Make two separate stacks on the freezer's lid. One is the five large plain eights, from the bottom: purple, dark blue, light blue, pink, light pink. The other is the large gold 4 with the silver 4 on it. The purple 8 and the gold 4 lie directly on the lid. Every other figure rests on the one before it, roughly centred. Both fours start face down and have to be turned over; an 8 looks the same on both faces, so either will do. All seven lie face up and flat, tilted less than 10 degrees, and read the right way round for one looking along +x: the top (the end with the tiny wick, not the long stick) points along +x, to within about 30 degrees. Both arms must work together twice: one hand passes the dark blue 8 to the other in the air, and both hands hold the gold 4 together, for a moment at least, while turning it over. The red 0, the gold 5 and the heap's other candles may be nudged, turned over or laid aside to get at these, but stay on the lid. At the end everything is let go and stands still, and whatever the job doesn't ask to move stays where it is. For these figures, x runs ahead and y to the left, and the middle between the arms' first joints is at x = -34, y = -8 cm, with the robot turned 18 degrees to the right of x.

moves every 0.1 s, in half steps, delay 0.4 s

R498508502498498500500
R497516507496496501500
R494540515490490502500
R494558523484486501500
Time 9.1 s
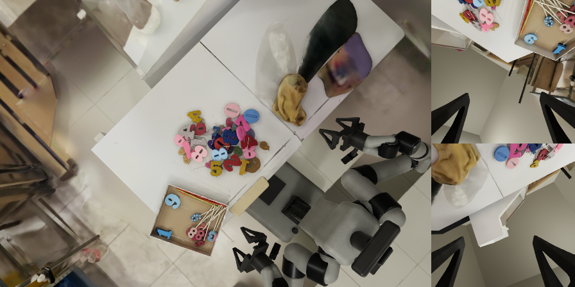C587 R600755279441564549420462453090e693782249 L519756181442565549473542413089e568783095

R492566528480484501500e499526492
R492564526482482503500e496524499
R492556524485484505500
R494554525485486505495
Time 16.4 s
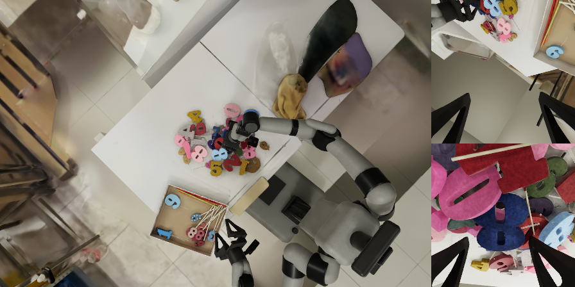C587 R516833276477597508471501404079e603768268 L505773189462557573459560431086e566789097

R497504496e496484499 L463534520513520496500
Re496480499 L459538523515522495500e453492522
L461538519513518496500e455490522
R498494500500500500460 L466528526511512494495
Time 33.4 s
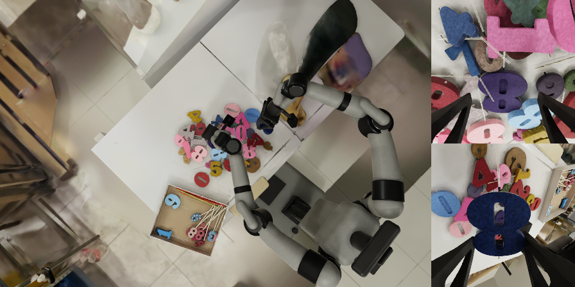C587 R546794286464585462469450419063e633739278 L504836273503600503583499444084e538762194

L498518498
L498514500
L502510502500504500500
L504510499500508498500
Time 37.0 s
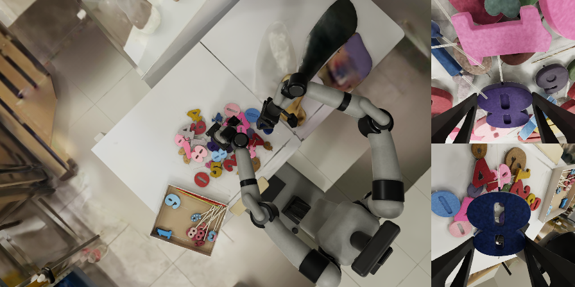C587 R546794286464585462469450419063e633739278 L504837270489598484573497431068e543760200

L486464478511512492490e465462447
L486452486515516493490
L488446490515514493490
L491454497512508496490
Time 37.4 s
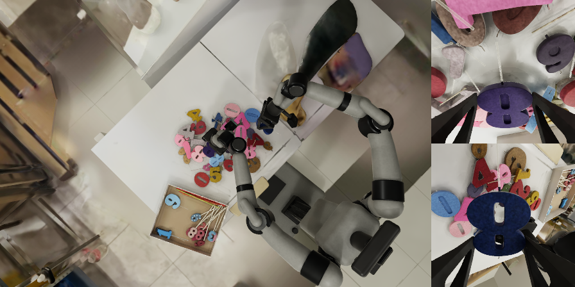C587 R546794286464585462469450419063e633739278 L500835264488598482571496430068e539758194

L493460505508504501490
L498472512506504501490
L503480516504504501490
L500486514
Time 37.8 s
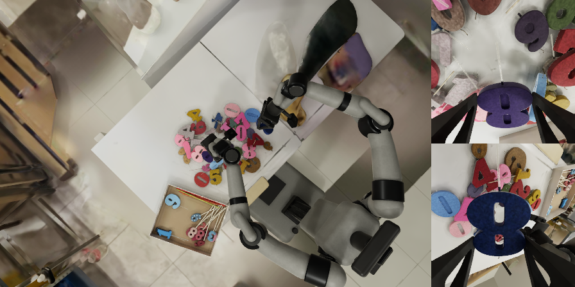C587 R546794286464585462469450419063e633739278 L499829259494599489564495423068e533753184

L500486512
L500486512
L500486512
L502488510
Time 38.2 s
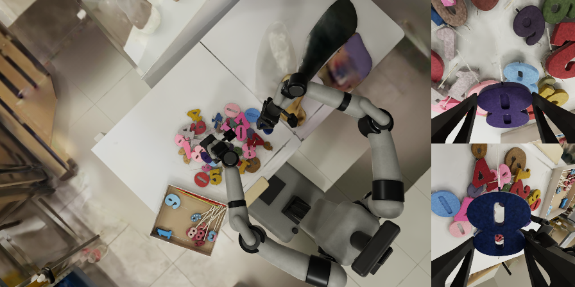C587 R546794286464585462469450419063e633739278 L498827258494599490563496422068e532751182

L501494508
L501498506
L503498506
hold
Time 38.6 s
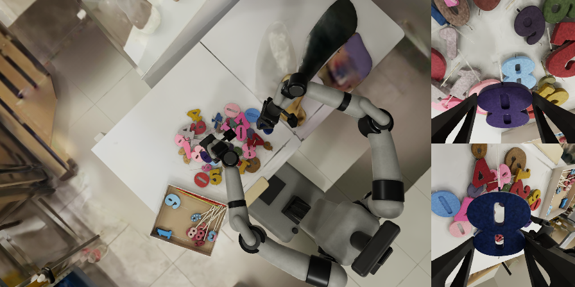C587 R546794286464585462469450419063e633739278 L498826259494599491563497422068e532751182

hold
hold
L501496496500502500490
L505494491500506500490
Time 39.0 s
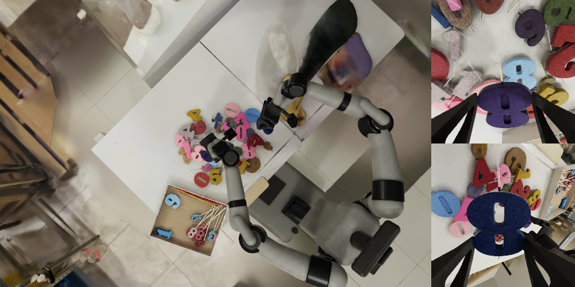C587 R546794286464585462469450419063e633739278 L498825260494599492562497422068e532751182

L512488476502516500490
L513484459502524500490
L517482442500530498490
L517478434500534498490
L521482434500536498490
L521486434500536498490
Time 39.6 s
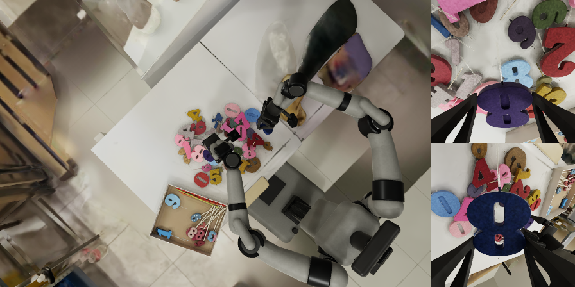C587 R546794286464585462469450419063e633739278 L502823259494600494555499417068e531748177

L523496433500536498490
L525502433500538498490
L525512433500538498490
L526516435502536498490
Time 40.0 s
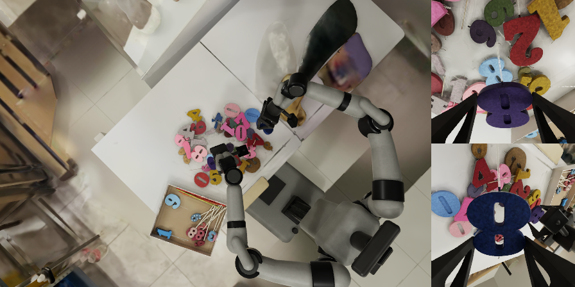C587 R546794286464585462469450419063e633739278 L507818248495600497531499405068e528743163

L524526435502536498490
L524532435500538498490
L513522457498522500490
L515526459500520498490
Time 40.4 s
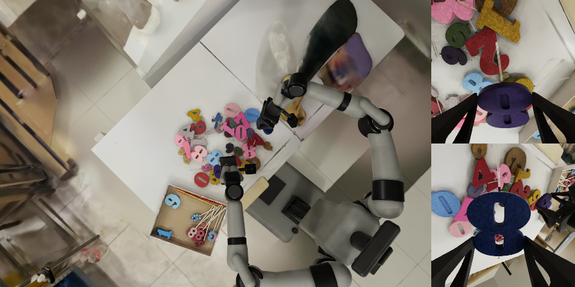C587 R546794286464585462469450419063e633739278 L514819236497600499503499400068e528739151

L522538452502530498490
L519534456498522498490e499516472
L515542459496518499490e498522476
L518544461500524498490
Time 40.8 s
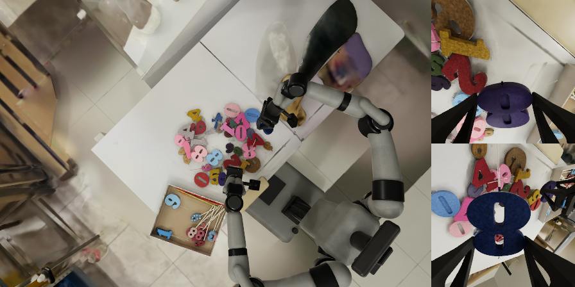C587 R546794286464585462469450419063e633739278 L519823227498600501481500402068e530738143

L516550465500518498490
L509554470498510498490
L508542485
L503534491
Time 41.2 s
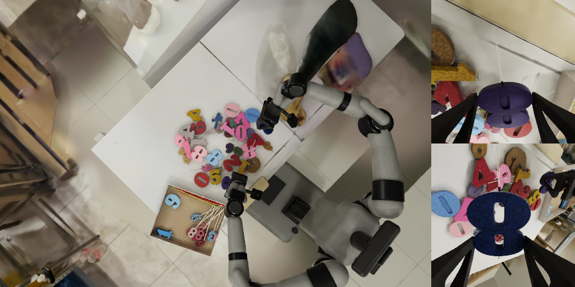C587 R546794286464585462469450419063e633739278 L523830220499600502464502407068e530740139

L499524496
L501518496
R500500498496500501490 L499512496498500500516
R495498497492502501490 L499510494498500500516
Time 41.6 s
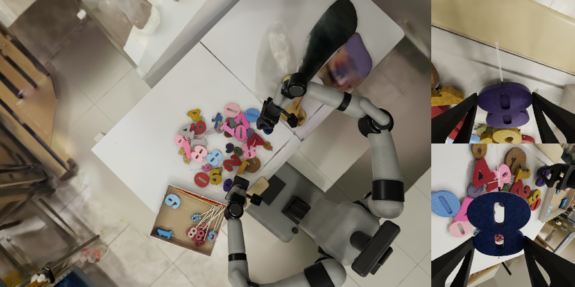C587 R546794286464585462469450419063e633739278 L525837216501600502457502410068e529743138

R489494494485504505490 L501508494498500500514
R483490485477504508490 L501508494
R478486477467504511490 L501504494
R476486478463506512490 L499496496
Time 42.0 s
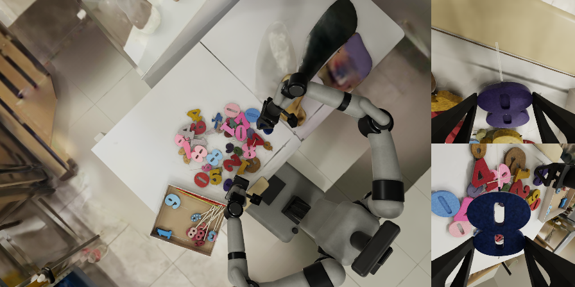C587 R546794286463585462469450419063e633739278 L525839216501600502457502410074e529744139

R476488478461506511490 L501478494
R476486476461506511490 L503462491e507486479
R474484476460506513490e489546508 L505438493502500498500e509478470
R474484476460506513490e491550508 L506428497505500495500
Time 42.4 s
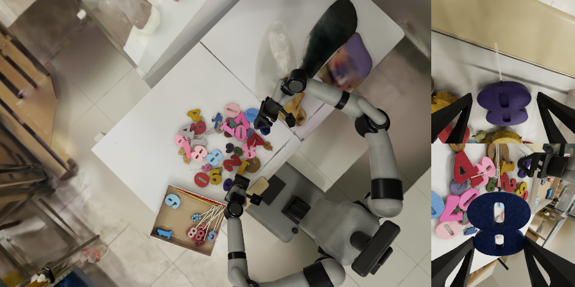C587 R542791285455575450470435430063e631742278 L525840216501600502457502410082e529744138

R488502486476504504490 L503458491
R489506486480502503490 L497454505507500493500
R481488483473504509490 L499440516512500484500
R481486485475504510490 L492450515511498490500
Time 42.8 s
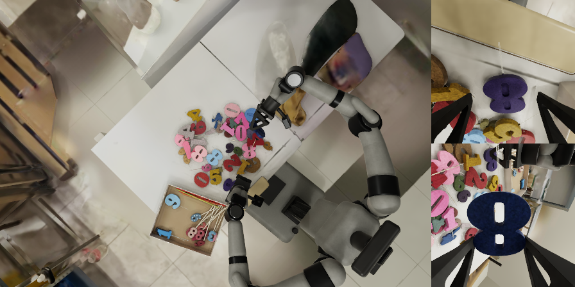C587 R536786281446554435474416452063e628747279 L526832216503600503457504410082e530742135

R484492487477504508490e498532502 L484452523514498488500
R482490487471506509490e498538502 L491448532519502479500e494512499
R483494485475504506490 L483452533517500483500e492516501
R483494485475504506490 L493458530515500481500
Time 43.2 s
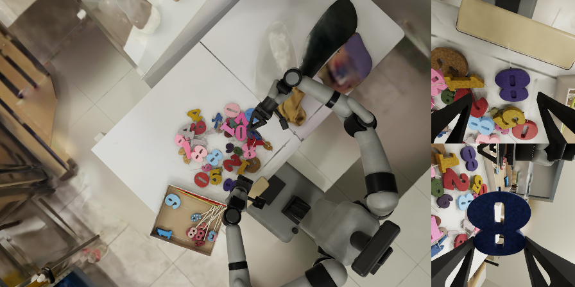C587 R534785278442540429477409467063e627752279 L527821218510599509456512411082e531738133

R480490487473506509490 L495458529516500475500
R482488489475506510490 L492454536519500481500
R482494487475506508490e500540498 L492450538519502481505
R479488485471504509490e500544498 L494446539520504476505
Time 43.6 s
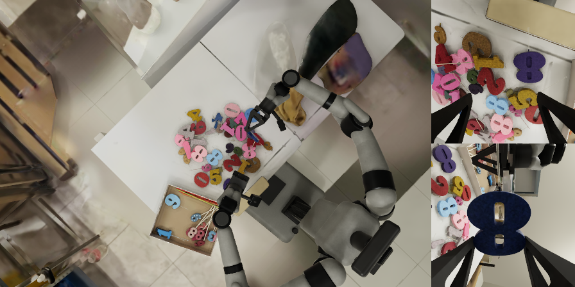C587 R531782276438524426481403484063e626757280 L524811224520596521458528413082e530739133

R483492485477502508490 L492454536517500481500
R483492483475504508490 L493454534515502481500e489526518
R480486487471506511490 L494448537518504477500e486534525
R484488487475504510490 L491458532517502481500
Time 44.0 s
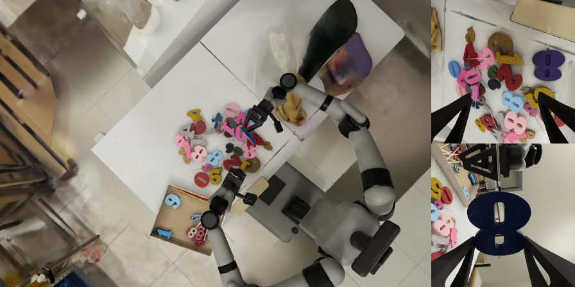C587 R527779275433507426487401503063e626762279 L522801231535588533463545418085e529741136

R483490485475504508490e503542493 L495460531515502481500
R481482483471506511490e505550491 L494450537519502479500
R483492485475504508490 L491452534517502483500
R486496486479502508490 L493454534515504483500
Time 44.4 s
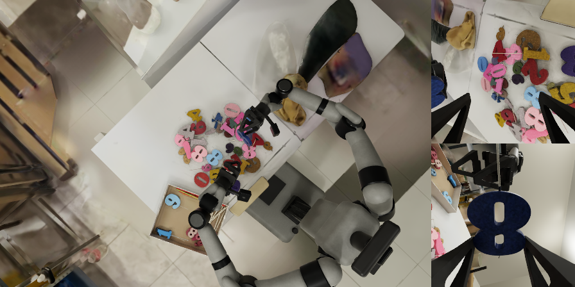C587 R523777273430490429493402520063e625768279 L520790239547577544471561426086e526745141

R487490492481504507490 L493456534515504481500
R488486490481502507490 L493456534515502481500e495530533
R494490491488500504490e503530491 L499476518511502490500e497524519
R495496493492500503490e503530491 L498486514507502491500
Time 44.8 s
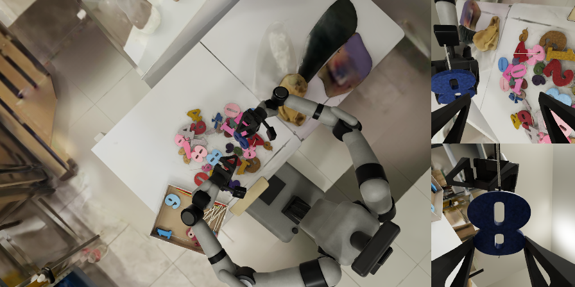C587 R520775270429475434499407536063e625775277 L518780246557564552479572434086e525749147

R497500494494500503490 L494484513507500491500
R497498494494500501490 L498482514507502491500
R497496496494502501490 L500480512507502493500
R497496496 L497486509505502495500
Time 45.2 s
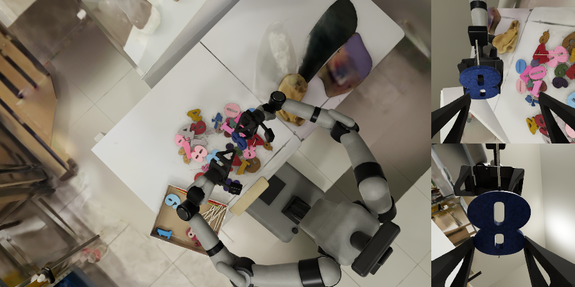C587 R518773269429467438503410544063e625779276 L517772251563552557486580442086e524753153

L499488506506502497500
L497488507505500495500
Re501514496 L497488507505500495500
Re501514496 L497490507503502495500
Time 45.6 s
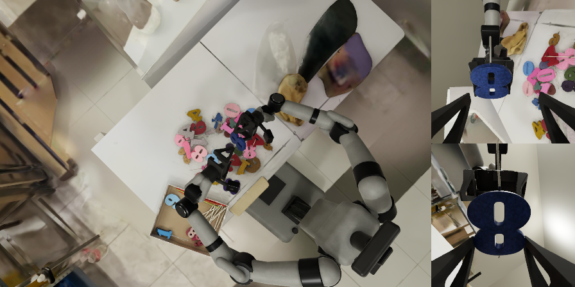C587 R517773269429465439504412546063e625781275 L516769254566546559491583445086e524754157

L499494504
R499496494 L500496502
R499496496
hold
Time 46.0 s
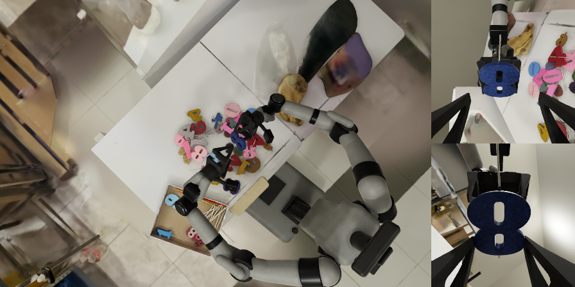C587 R518773269428464440505412547063e625782275 L516767256568542560494585448086e524755159

hold
hold
hold
hold
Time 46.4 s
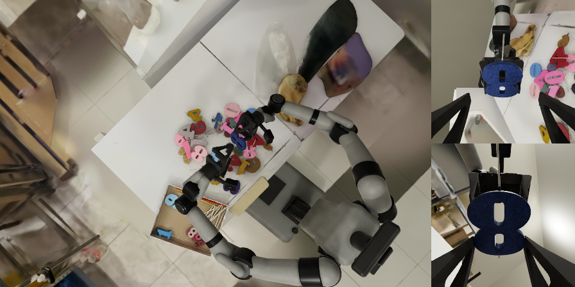C587 R518773269429464440505412548063e626783275 L516766256569541560494585448086e524755160

hold
L507504505
L512506510502500502500
L526510520
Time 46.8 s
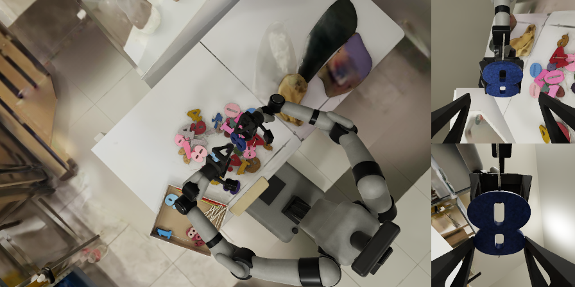C587 R518773269429464440505412547063e625783275 L516766256569541560494585448086e524755160

L535512525501500504500
L530512519
L520510513
L514510514
L518512511
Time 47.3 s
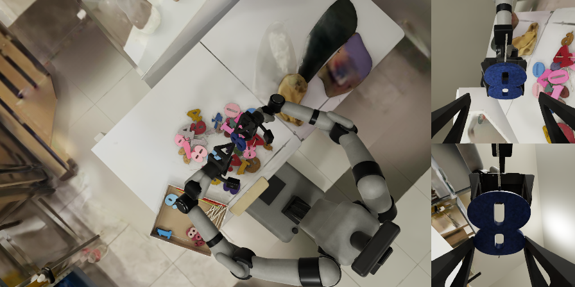C587 R518773269429464440505412547063e626783275 L518766259568540561493587450086e524756160

L514512512
L516510512
L516510512
L513508508
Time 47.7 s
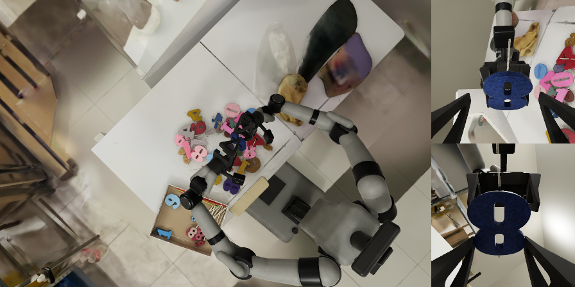C587 R518773269429464440505412547063e626783275 L522768261567541561492587450086e524756160

L511508506
L512508508
L511506506500500500460e500512500
L509506505500500500460e500512500
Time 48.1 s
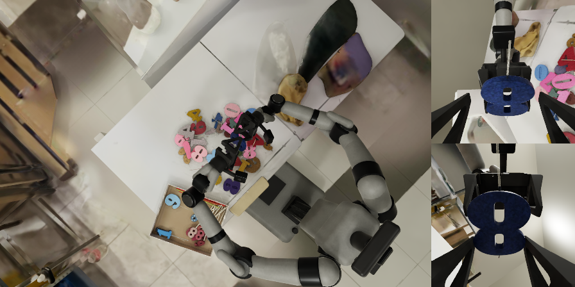C587 R518773269429464440505412547063e626783275 L524769263567541561492586450086e524757160

L504504501500500500460
L502500502500500500460
L502500502500500500460
L502500502500500500460
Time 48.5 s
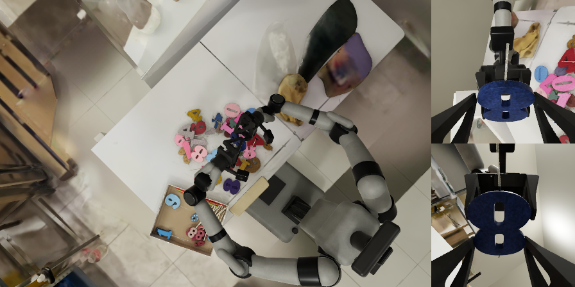C587 R518773269429464440505412547063e626783275 L525770264568542561492586450069e524758160

hold
hold
hold
hold
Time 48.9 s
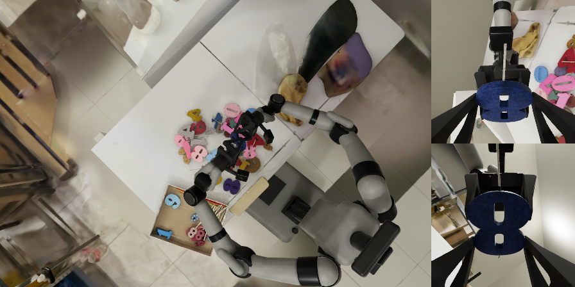C587 R518773269429464440505412547063e626783275 L525771264567542561492586450066e524758160

R500500500498500500524
R500500500498500500524
R500500500500500500521
hold
R507504505
R512506510
R521514519 L499504496498500502490
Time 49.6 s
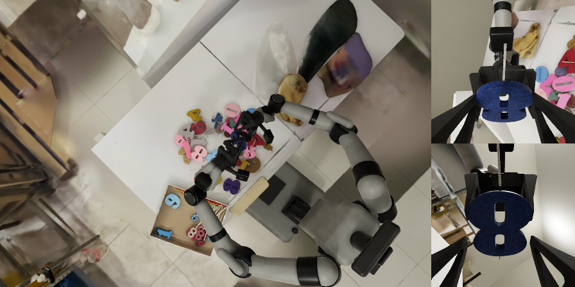C587 R518773269429464440505412548084e626783275 L526771264568541561492586450066e524758160

R533522529502500498500 L499510494497500505490
R530532536507502491500 L499520482491498510490
R526534534512502486500 L497532470486496514490
R511532518519500481500 L493544459483494521490
R499528508524500476500 L490548453480492526490
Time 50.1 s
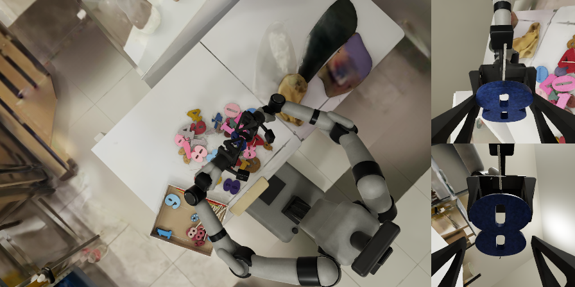C587 R520774269430463439505412547085e626783275 L526771264567542561492586450066e524758159

R488524504528500475500 L491554449478492528490
R485526505528500473500e506472509 L489554447478492528490
R484526501528500473500e503472508 L489552447478492528490e507484444
R486526500528500473500 L491552447478492528490e508488448
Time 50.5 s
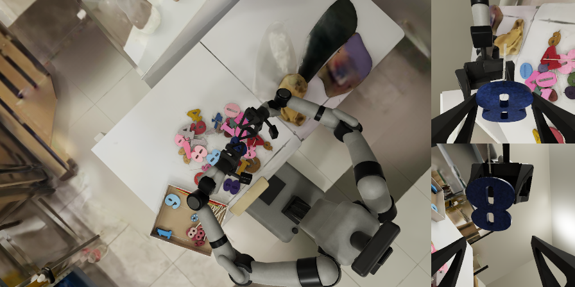C587 R523781273426477436495408539085e629780277 L526779259561555558484579441066e524756153

R486526500530500473500 L495558444476492528490
R484520501530500473500 L490562443474490529490
R486522500528500473500 L492560442474492527490
R486524500528500473500 L491552447476492528490
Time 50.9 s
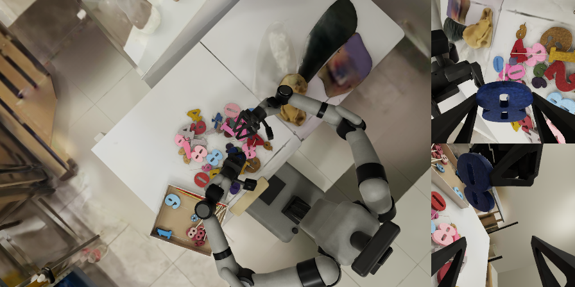C587 R520787272425503434477405521085e629773278 L526790249545573551473565430066e525751143

R484522501528500473500e490480500 L489552447477492530490
R484522499528500473500e486482498 L493554444476494528490e511496470
R482522491526498475500 L490554443476492528490e510502472
R482524491528498473500 L492558442476492526490
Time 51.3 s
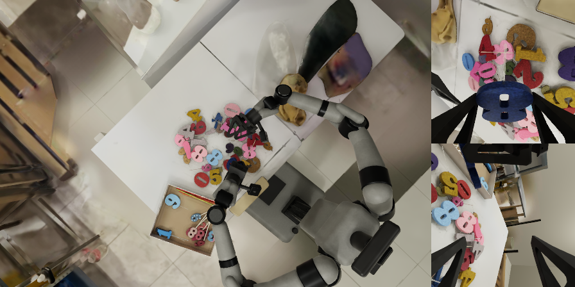C587 R516793271429531437458409502085e627766279 L525802239527588539466547418066e527748135

R481522495528498473500 L494558442474492527490
R482522499528498473500 L497556444476492526490
R488514502516500485500 L496530466486496514490
R490516500516500485500 L495526470488496510490
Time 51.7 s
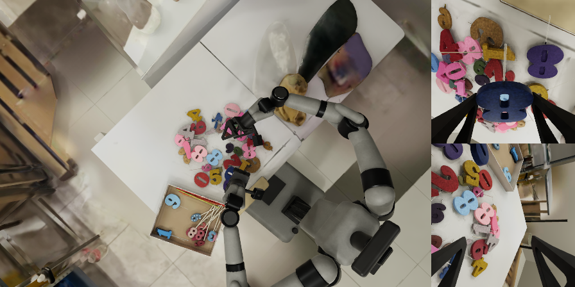C587 R513798270438556445441420485085e624761279 L524813229506596526463527411066e529746130

R488526502524500476500 L490530467485494517490
R490518500517500483500 L497522472488496512490
R485506494516498485500e474500490 L503514481493498505490
R486520502523500478500e467500485 L493510485493496507490
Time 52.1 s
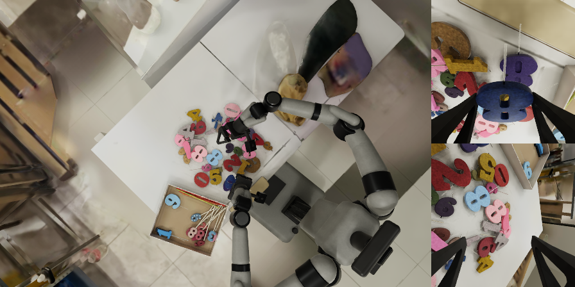C587 R510802268448572454431433473085e619757277 L524822221492599514464510407066e530747128

R488516500516500485500 L496506487495498505490
R491516493514500486505 L500504490
R493516505517502483505 L497500492
R490516504517500483500 L497500492
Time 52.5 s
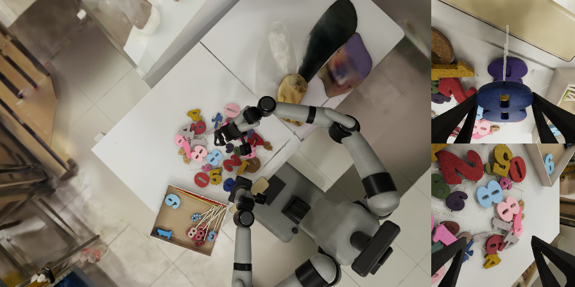C587 R508806268460585465423448464085e614755275 L523826218485599508465502406066e530748127

R493508497511500490500 L497500494
R494508501509500490500 L497500494
R495512505512500488500 L497500494
R494512501514500488500 L499500496
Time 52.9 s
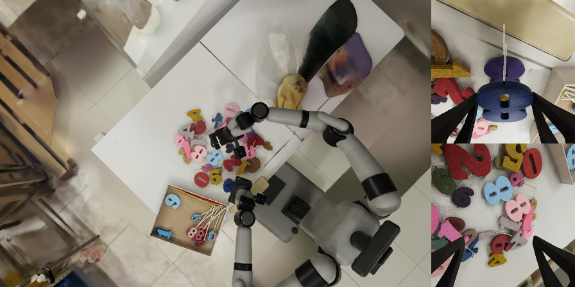C587 R506809267470592474418461459089e608755272 L523826217484598507466501406066e530748127

R493504495511500490500
R494506503509500492500
R499508508505502495500 Le501490504
R503504508 Le501490504
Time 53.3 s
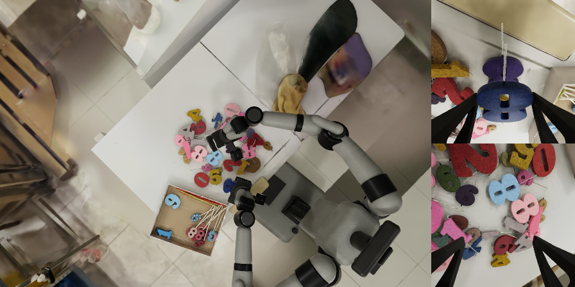C587 R505812267477595481415471456089e603754269 L523826217483598506466500406066e531747127

R503500506 L495498505
R503500508 L497498507
R503500508
R503500508
